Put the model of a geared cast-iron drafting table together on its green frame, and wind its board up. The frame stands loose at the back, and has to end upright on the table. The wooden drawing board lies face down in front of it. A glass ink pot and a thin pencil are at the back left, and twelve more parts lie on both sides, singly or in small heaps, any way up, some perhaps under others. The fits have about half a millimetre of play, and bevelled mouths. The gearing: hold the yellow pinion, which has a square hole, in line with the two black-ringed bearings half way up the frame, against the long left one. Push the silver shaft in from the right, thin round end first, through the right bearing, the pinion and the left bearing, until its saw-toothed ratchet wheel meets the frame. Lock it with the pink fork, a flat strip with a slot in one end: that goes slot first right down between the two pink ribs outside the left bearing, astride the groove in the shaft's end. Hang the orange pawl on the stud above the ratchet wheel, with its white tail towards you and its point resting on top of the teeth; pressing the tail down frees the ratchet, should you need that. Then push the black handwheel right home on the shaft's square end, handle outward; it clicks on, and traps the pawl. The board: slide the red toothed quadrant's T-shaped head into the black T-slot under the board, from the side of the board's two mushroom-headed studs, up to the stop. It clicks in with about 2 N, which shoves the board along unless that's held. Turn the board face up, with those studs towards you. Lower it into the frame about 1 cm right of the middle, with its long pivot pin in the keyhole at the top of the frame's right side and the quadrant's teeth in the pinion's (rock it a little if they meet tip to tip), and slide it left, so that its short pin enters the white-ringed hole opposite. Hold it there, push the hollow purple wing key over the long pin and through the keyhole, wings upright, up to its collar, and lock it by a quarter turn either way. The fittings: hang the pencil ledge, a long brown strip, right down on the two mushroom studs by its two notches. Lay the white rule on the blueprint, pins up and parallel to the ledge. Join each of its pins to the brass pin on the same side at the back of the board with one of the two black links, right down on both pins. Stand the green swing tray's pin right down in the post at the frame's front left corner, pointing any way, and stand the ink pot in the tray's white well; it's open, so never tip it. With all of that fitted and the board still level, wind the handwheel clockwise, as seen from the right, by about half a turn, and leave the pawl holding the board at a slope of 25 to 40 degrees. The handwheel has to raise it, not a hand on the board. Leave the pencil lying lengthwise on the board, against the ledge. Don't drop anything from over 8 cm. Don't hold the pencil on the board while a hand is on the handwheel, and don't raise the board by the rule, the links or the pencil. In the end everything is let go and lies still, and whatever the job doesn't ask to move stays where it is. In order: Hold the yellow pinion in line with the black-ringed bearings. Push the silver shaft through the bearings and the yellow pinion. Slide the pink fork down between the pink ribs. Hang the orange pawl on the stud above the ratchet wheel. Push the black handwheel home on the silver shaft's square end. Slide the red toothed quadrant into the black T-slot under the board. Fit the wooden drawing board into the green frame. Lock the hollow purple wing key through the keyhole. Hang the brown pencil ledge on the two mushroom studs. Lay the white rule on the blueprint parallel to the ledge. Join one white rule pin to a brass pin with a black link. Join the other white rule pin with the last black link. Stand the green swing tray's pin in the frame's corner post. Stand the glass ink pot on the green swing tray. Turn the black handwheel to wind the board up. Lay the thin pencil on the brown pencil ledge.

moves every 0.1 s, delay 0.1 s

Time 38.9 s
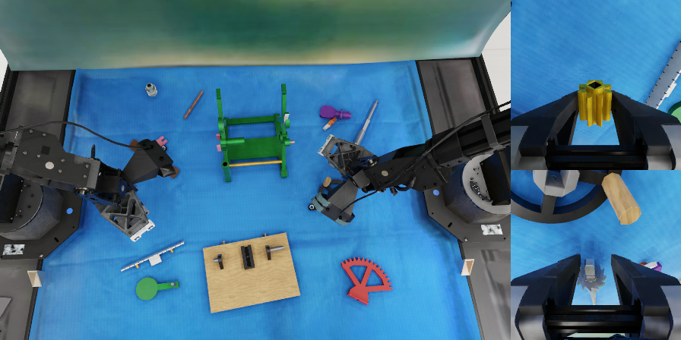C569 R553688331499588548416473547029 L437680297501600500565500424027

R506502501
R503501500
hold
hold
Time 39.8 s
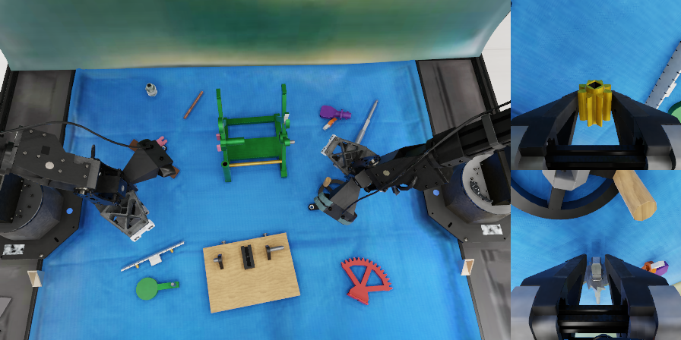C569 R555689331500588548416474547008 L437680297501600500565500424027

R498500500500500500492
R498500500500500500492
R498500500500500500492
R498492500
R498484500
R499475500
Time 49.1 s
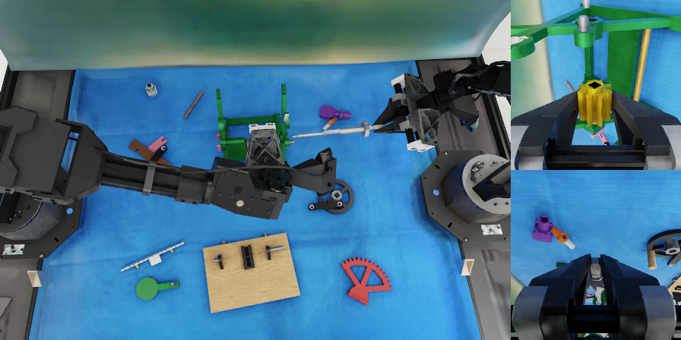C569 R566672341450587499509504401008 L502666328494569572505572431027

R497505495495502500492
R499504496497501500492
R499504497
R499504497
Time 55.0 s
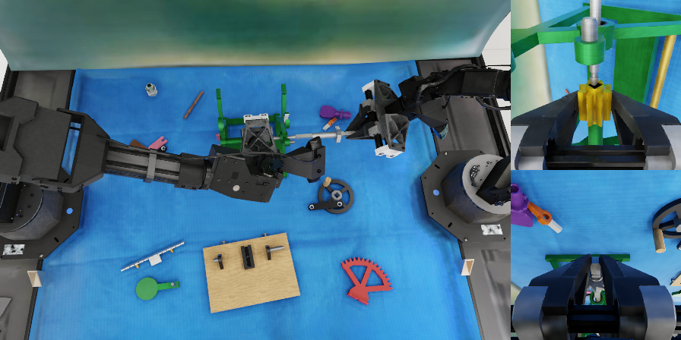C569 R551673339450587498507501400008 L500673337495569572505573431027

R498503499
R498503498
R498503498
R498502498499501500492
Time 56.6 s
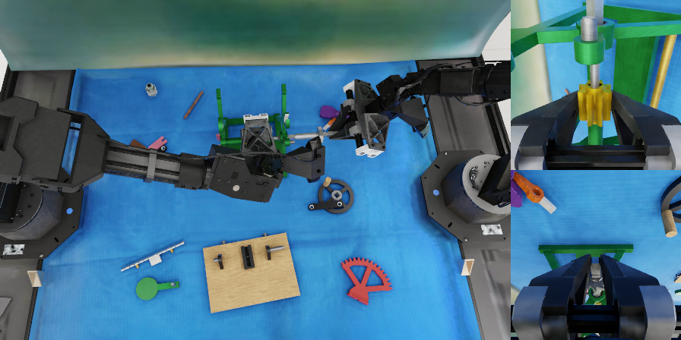C569 R541673338451587497508501400008 L500673337495569572505573431027

R495501500
R495501501
R495501500
R494501500
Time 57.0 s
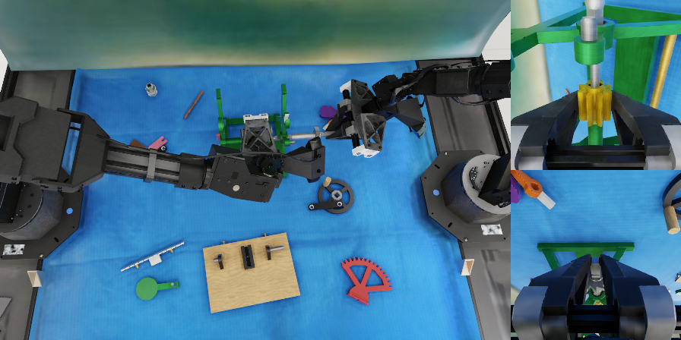C569 R540673338452587497508501400008 L500673338494569572505573431027

R496501500
R498501500
hold
hold
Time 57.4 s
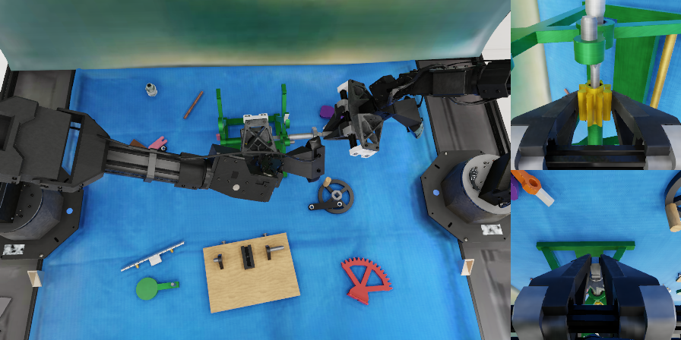C569 R539673338452587497508501400008 L499673338494569572505572431027

L500499499500500500519
L501499499500501500519
L500500499500500500513
hold
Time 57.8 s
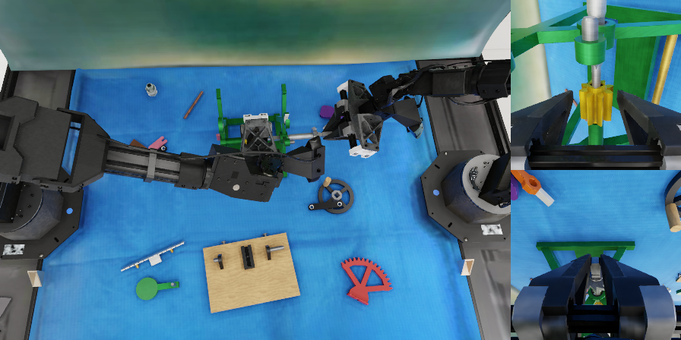C569 R539673338452587497508501400008 L500673338495569572505573432044

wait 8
L501493492
L501485485
L501474469498500499500
L501465457496501497500
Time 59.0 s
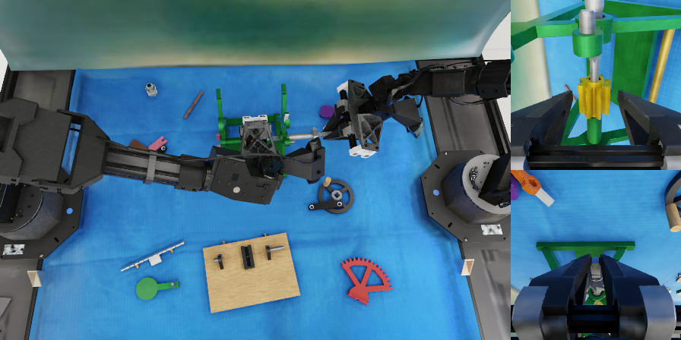C569 R539673338452587497508501400008 L499671334492569572505572431044

L497467453491501495500
L492476455487500494500
L489483462487499494500
L483487468484499495500
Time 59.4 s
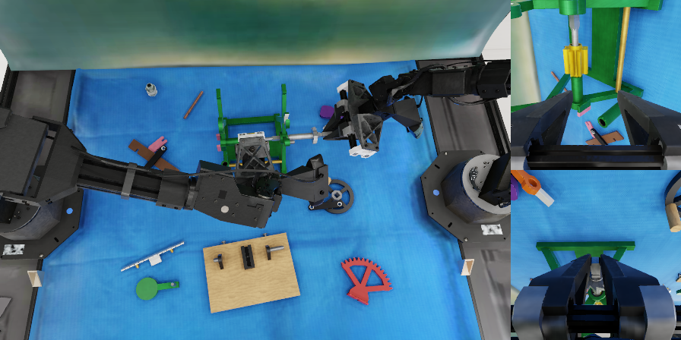C569 R539673338452587497508501400008 L497663318497578563509563423044

L478488469480500495500
L476487481478503494500
L474487493478505494500
L473489509480507492500
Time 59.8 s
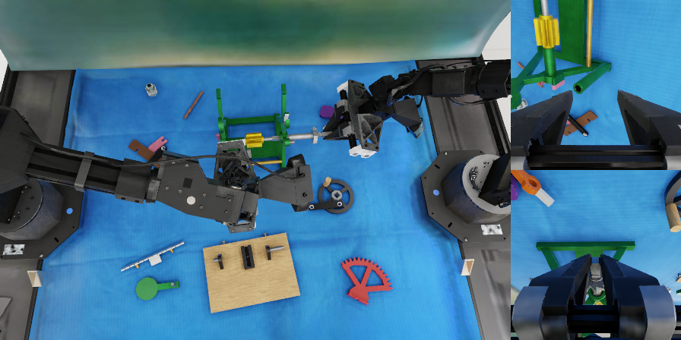C569 R539673338452587497508501400008 L490660309504590543510542410044

L471489521481507490500
L470490526484508487500
L469490526486508485500
L479495516491505489500
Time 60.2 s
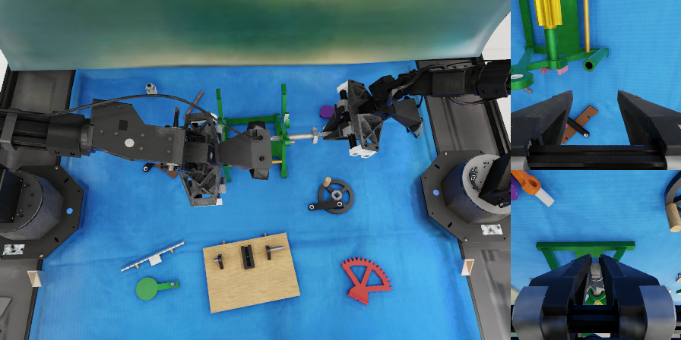C569 R539673338452587497508501400008 L479656317521595523504523403044

L482499517492504488500
L481504517491505485500
L490509523490502485500
L500514524490498488500
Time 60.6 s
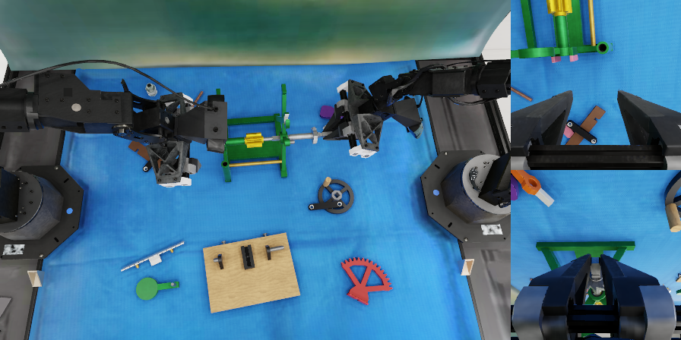C569 R539673338452587496508501400008 L473655323538591513502513401044

L506517518491498491505
L507516514493498493500
L505514509495498497500
L504513508496498498500
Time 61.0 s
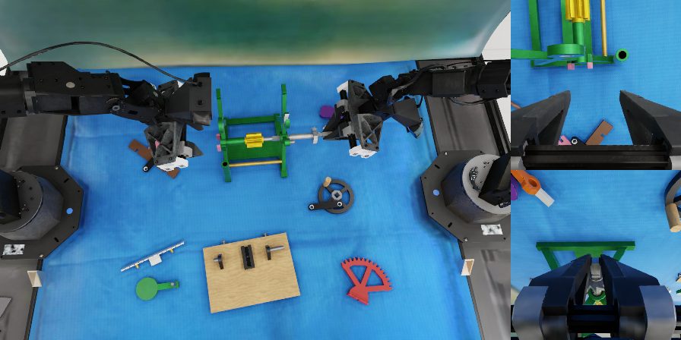C569 R539673338452587496508501400008 L475658328547588507504506400049

L503512508497498499500
L503512510497498499500
L503511509497498499500
L503511509497498499500
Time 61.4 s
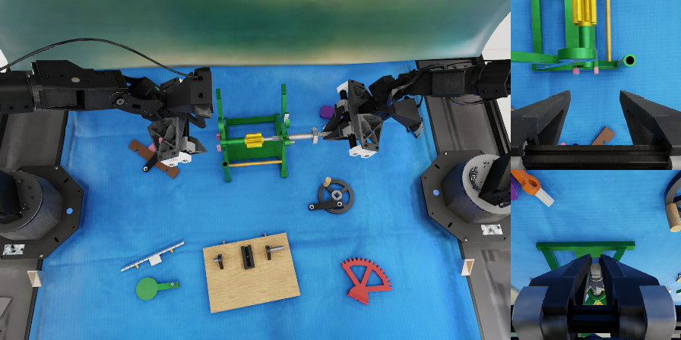C569 R539673338452587496508501400008 L476660330549587506506503400049

L503512508498498499500
L502511507
L501510505
L500508503
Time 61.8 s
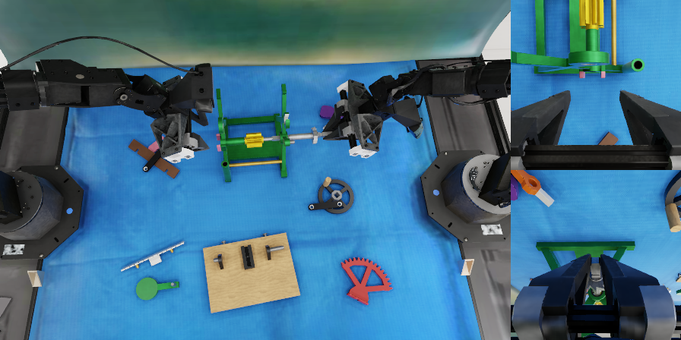C569 R539673338452587496508501400008 L476661332551586506507502400049

L500507503
L500507502
L500507502
L500505502
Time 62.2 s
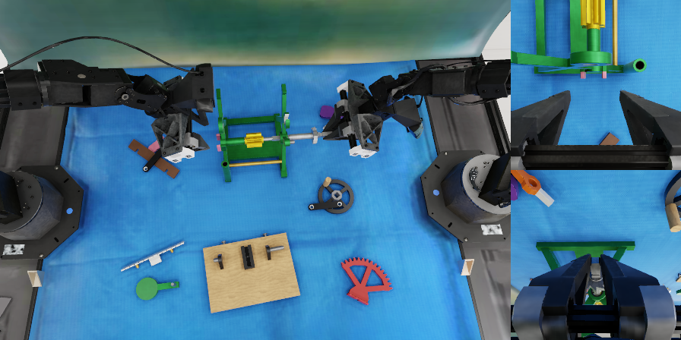C569 R539673338452587496508501400008 L477662333550586505507502400049

L500503501
hold
hold
hold
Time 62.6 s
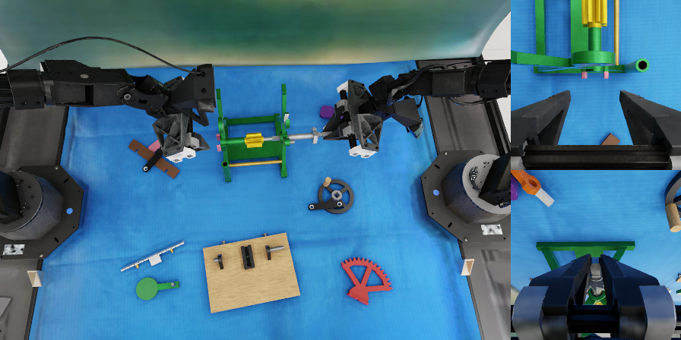C569 R539673338452587496508501400008 L477663333550587505508501400049

hold
L505508500499500499500
L508513500
L507513500
L506511500
L506510499
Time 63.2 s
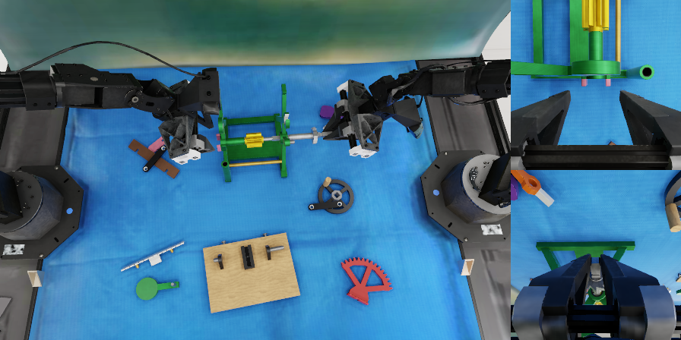C569 R539673338452587496508501400008 L479667334551586505508501400049

L506510499
L506508498
L506507498
L507505497
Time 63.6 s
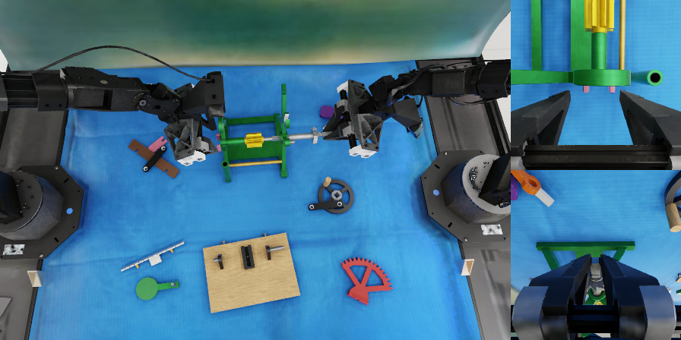C569 R539673338452587496508501400008 L480671334550586505509500400049

L506505497
L507503497
L506502496
L506499496
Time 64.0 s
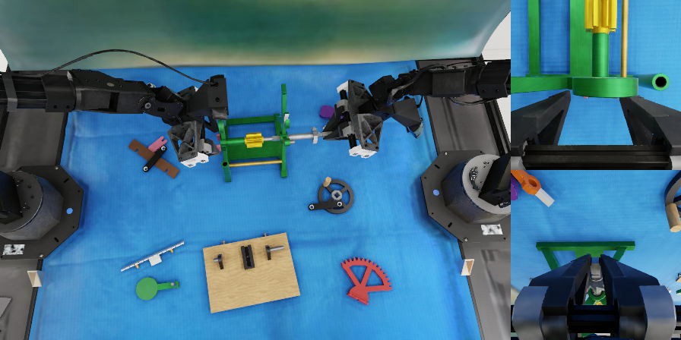C569 R539673338452587496508501400008 L481673335550587505509500400049

L505497496
L505496496
L504496497
L504496497
L504496497
L503496498
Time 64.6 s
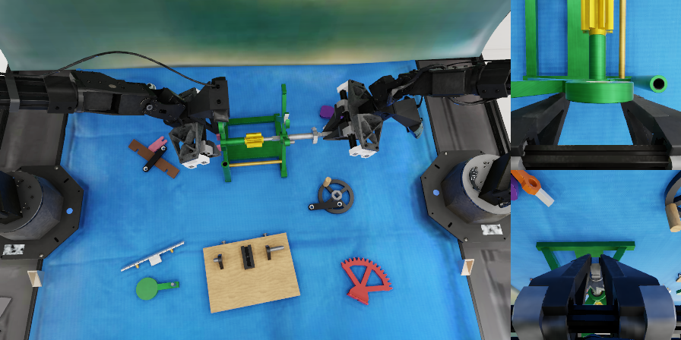C569 R539673338452587496508501400008 L482673334550586504508500400049

L502497500
hold
hold
hold
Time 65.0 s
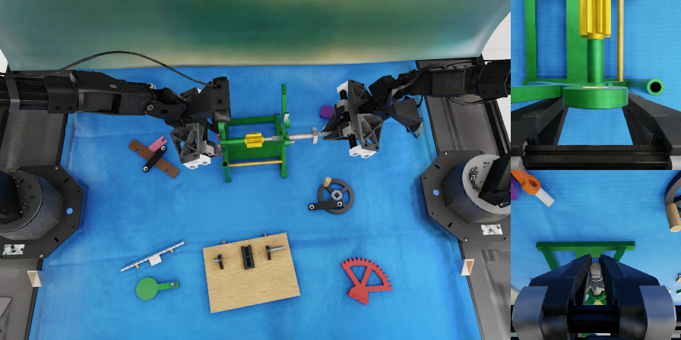C569 R539673338452587496508501400008 L482673334551586504508501400049

hold
L499500500500499500475
L499500500500500500475
L499500500500500500486
L500499500500500500494
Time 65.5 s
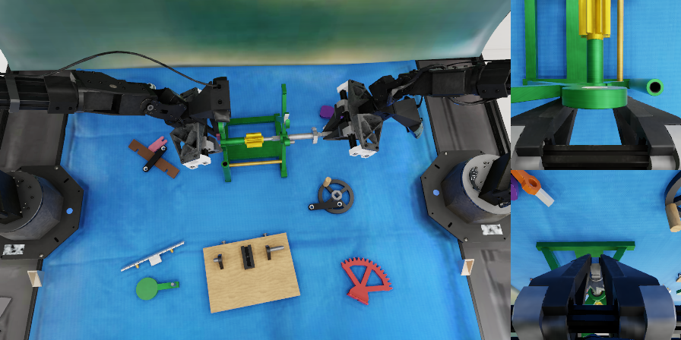C569 R539673338452587497508501400008 L482673334550586504508501400030

L500500500500500500494
L500499500500500500494
L500499500500500500504
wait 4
R498500500
R496500500
R496501500
R495500500
R495499500
R495499500
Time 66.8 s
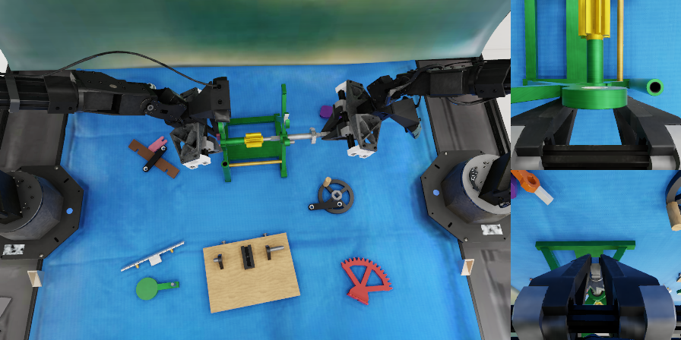C569 R538673338452588496508500400008 L482673334550586504508501400030

R495500500
R494499500
R494499500
R494499499
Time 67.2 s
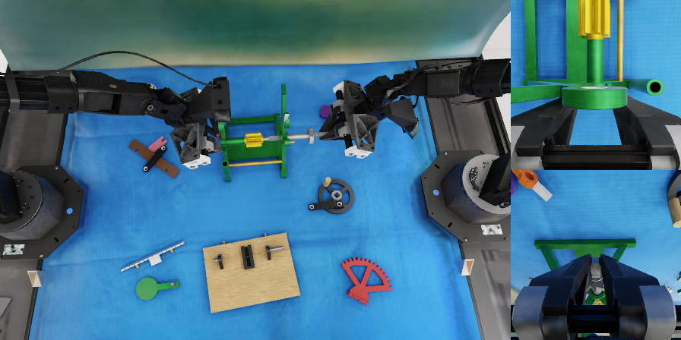C569 R536673338452588496508500400008 L482673334550586504508501400030

R494500500
R493499500
R493499499
R493499499
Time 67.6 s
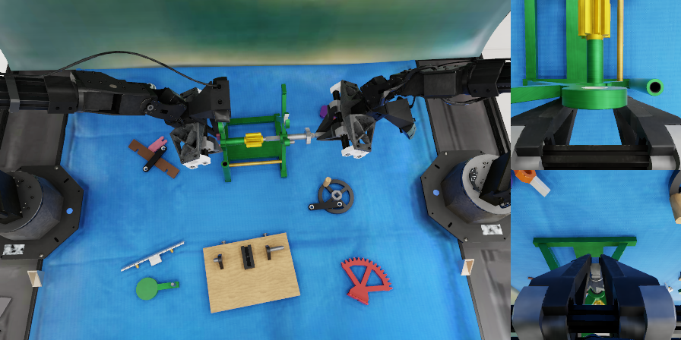C569 R535673338452588496508500400008 L482673333550586504508501400030

R491499500
R490499500
R486499499
R484499499
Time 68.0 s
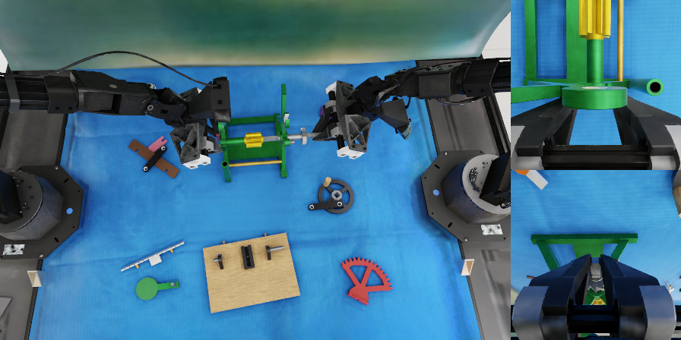C569 R532673338452588496508500400008 L482673333550586504508501400030

R488499499
R489499500
R489499500
R488499499
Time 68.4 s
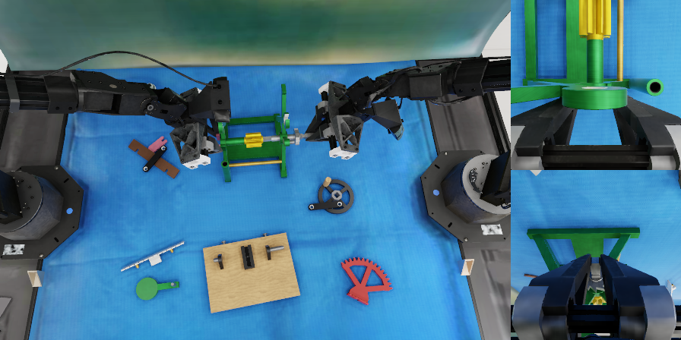C569 R528673338452588496508500400008 L482673333550586504508501400030

R490499500
R491499500
R491499499
R491499500
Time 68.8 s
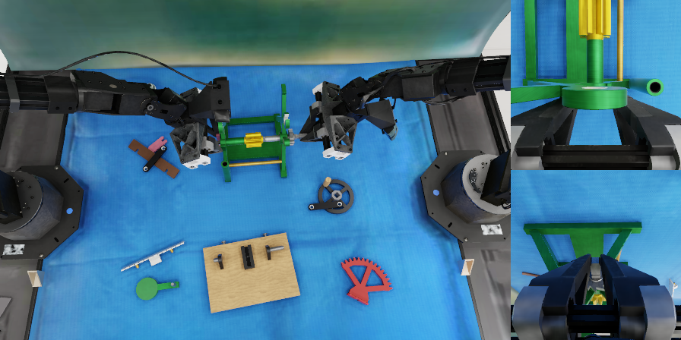C569 R526673337452588496508500400008 L482673333550586504508501400030

R494499500
R496499500
R496499500
R496499500
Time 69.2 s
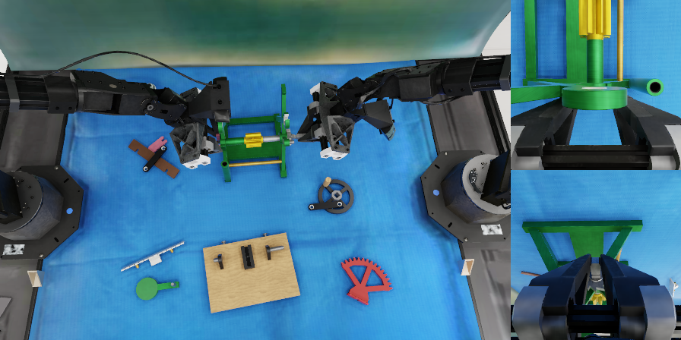C569 R525673337452588496508500400008 L482673333550586504508501400030

R496499500
R496500499
R496499499
R497500500
R496499499
R496499500
R496499500
R496499500
R496499500
R496499500 L500500500500500500519
R496499499 L500500500500500500519
R496500499 L500502500500500500513
R496499499 L499504500
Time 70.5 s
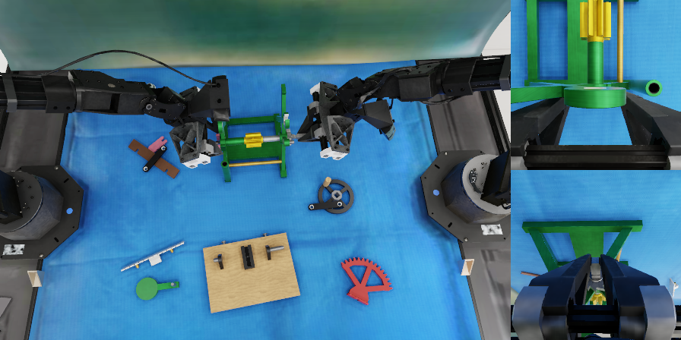C569 R525673337452588496508500400008 L482672334551586505508501400048

R496499500 L499504500
R496499499 L499504500
R496499500 L499503500
R496499500 L494495500
R496499500 L489487500
R496499500 L479482499498497503500
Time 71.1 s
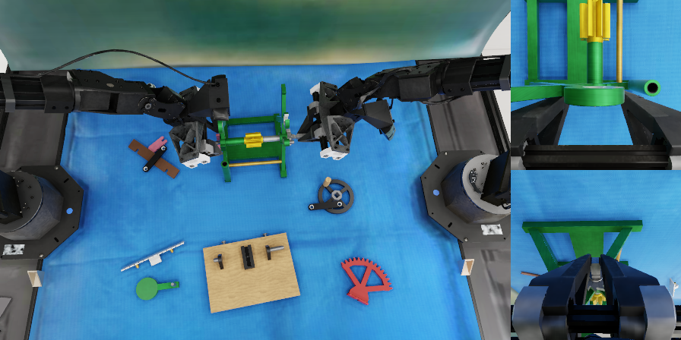C569 R525673337452588496508500400008 L482669333552585505507501400049

R496499499 L469485500496493506500
R496499500 L466500502494488509500
R496499500 L467513503493484511500
R496499500 L468521503493483512494
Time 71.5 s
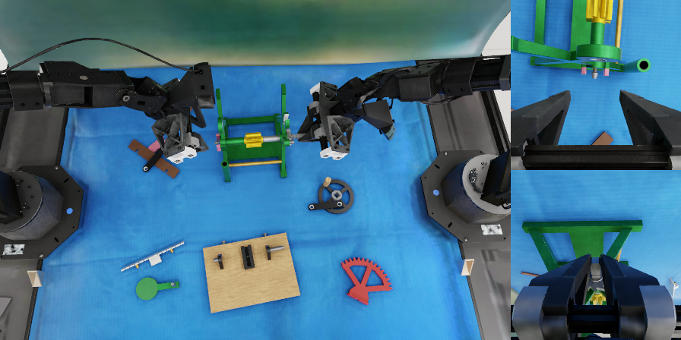C569 R525673337452588496508500400008 L473665333546588506521495402049

R496499500 L469522503494483512494
R496499499 L468522503495482512494
R496499500 L468521504495482512500
R496499499 L468520503496482512500
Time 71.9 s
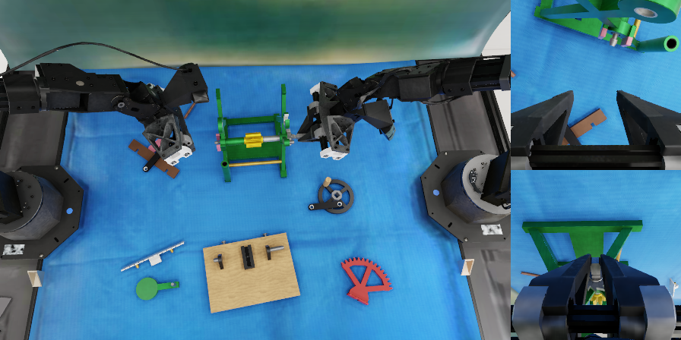C569 R525673337452588496508500400008 L464670333535593508542492410041

R496499499 L467519504497482512500
R496499500 L467519504498482512495
R496499500 L469517504498484511495
R496499500 L476514503499488509500
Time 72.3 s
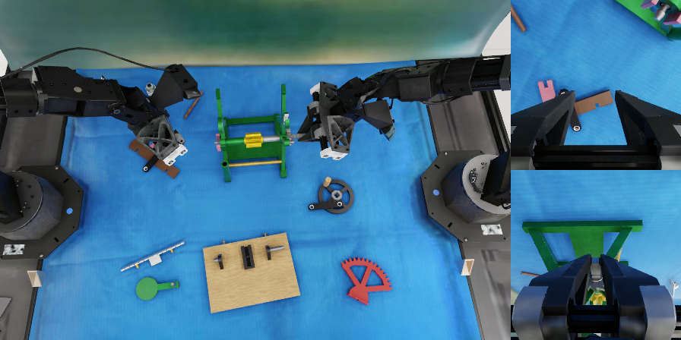C569 R525673337452588496508500400008 L455674334523597511562494422037

R496499499 L478512503500490508500
R496499500 L480511502500491507500
R496499500 L481511502500492506500
R496499500 L483510502500493506500
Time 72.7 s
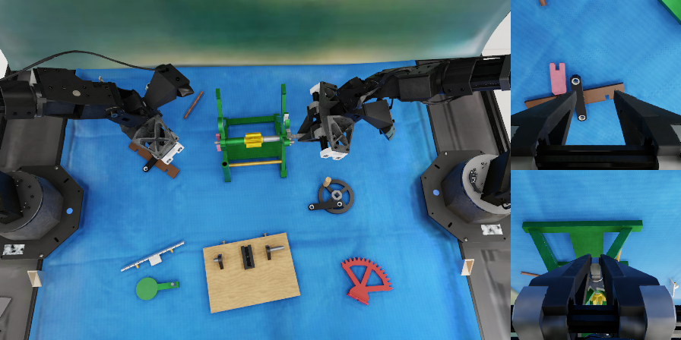C569 R525673337452588496508500400008 L451676335517598513571497430037

R496499500 L484510501499494506500
R496499499 L485509502499494505500
R496499500 L484509502500494506500
R496499500 L483509502500494506500
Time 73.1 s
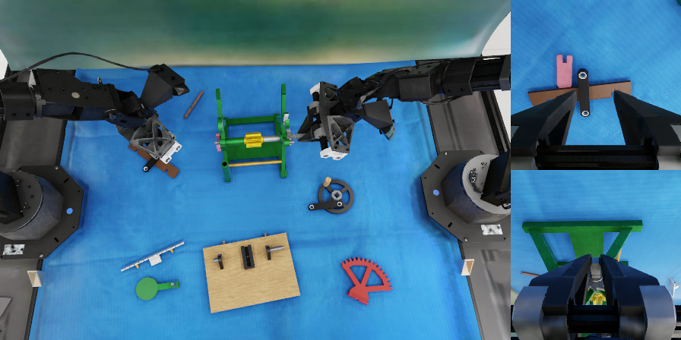C569 R525673337452588496508500400008 L448677335514598514576499435037

R496499499 L486508501500496505500
R496499499 L490507500499498504500
R496499499 L491507500499499504500
R496499500 L492507500499499503500
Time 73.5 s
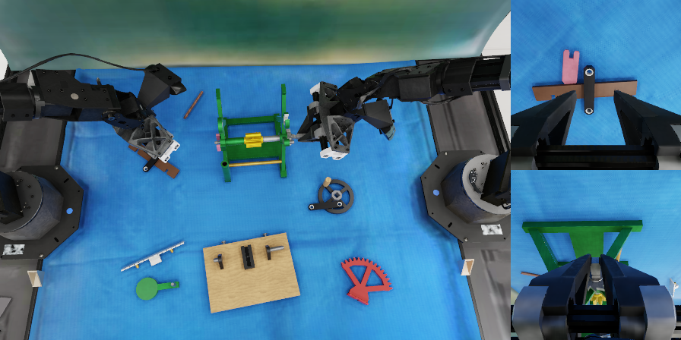C569 R525673337452588496508500400008 L447677335512598515578500437037

R496499500 L492507500499499503500
R496499500 L492507500499499503500
R496499500 L494506500
R496499500 L495505500
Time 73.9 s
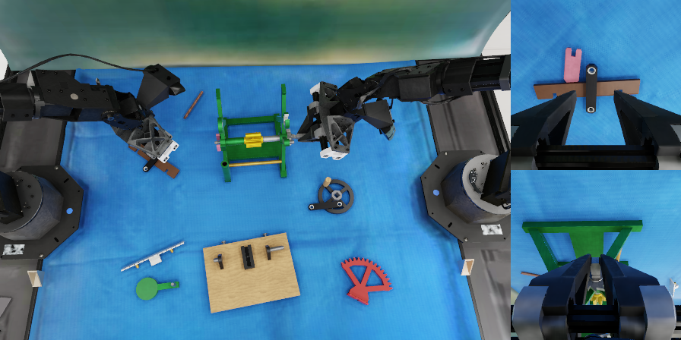C569 R525673337452588496508500400008 L445678335511598514578500438037

R496499500 L497503500
R496499500 L498502500
R496499500
R496499500
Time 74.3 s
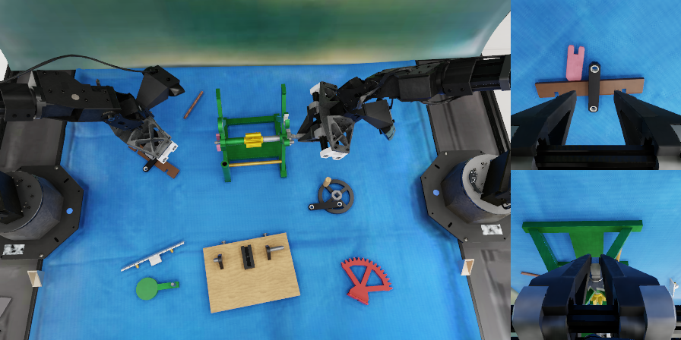C569 R525673337452588496508500400008 L445679335509599514579501438037

R496499499
R496499499
R496499500 L501509501501501500490
R496499499 L502516502502502500490
R496499500 L502514501502502500494
R496499499 L503512501
R496499500 L503512500
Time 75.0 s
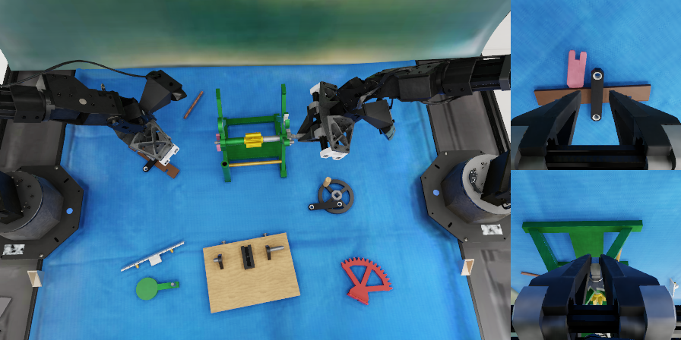C569 R525673337452588496508500400008 L445684336509598515578503437027

R496499500 L503512500
R496499500 L502509499500502500500
R496499500 L502508499
R496499500 L502508499
